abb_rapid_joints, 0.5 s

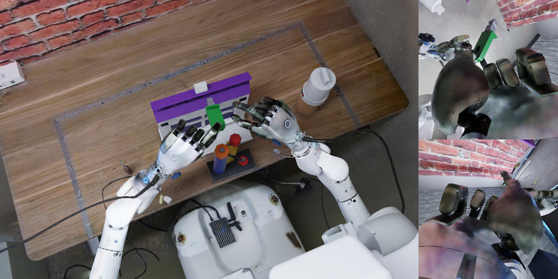R joints -80 -12 1 -133 -68 29 -32, 414 -45 427, 53 85 1, -23 15 -96, 39, tips 40 -137 241, 41 -187 242, 32 -140 150, 53 -143 142, 67 -149 120. L joints 58 57 13 -123 48 -28 44, 387 17 437, 28 -94 -20, 16 -15 97, 10, tips -4 155 233, -4 175 232, 4 149 142, 22 153 132, 41 163 118. Camera 101 162 1357, 28 -12 -95, -39 -92 0
T_ROB_R: MoveAbsJ [-80.1,-12.2,1.0,-133.1,-68.1,28.5,-31.9], vmax, fine, tool0;
T_ROB_R: g_MoveTo 39.0;
T_ROB_R: Set_thumb [40.4,-136.5,241.1];
T_ROB_R: Set_index [41.2,-187.5,242.4];
T_ROB_R: Set_middle [31.6,-140.0,149.9];
T_ROB_R: Set_ring [53.2,-143.4,142.4];
T_ROB_R: Set_little [67.0,-149.0,119.6];
T_ROB_L: MoveAbsJ [57.6,57.2,13.1,-122.9,48.2,-27.9,44.4], vmax, fine, tool0;
T_ROB_L: g_MoveTo 9.9;
T_ROB_L: Set_thumb [-3.9,154.8,233.4];
T_ROB_L: Set_index [-3.6,175.4,231.8];
T_ROB_L: Set_middle [4.1,149.3,142.3];
T_ROB_L: Set_ring [22.0,153.2,132.1];
T_ROB_L: Set_little [40.7,162.5,118.3];

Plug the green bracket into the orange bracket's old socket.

T_ROB_R: MoveAbsJ [-79.6,-11.7,-1.1,-131.9,-72.1,29.2,-36.9], vmax, fine, tool0;
T_ROB_R: g_MoveTo 37.9;
T_ROB_R: Set_thumb [40.2,-135.8,241.4];
T_ROB_R: Set_middle [31.6,-140.1,149.8];
T_ROB_L: MoveAbsJ [58.2,55.3,11.7,-122.6,48.7,-29.5,43.1], vmax, fine, tool0;
T_ROB_L: g_MoveTo 0.0;
T_ROB_L: Set_index [-3.5,175.2,231.8];
T_ROB_L: Set_middle [4.1,149.4,142.3];
T_ROB_L: Set_ring [22.1,153.1,132.1];
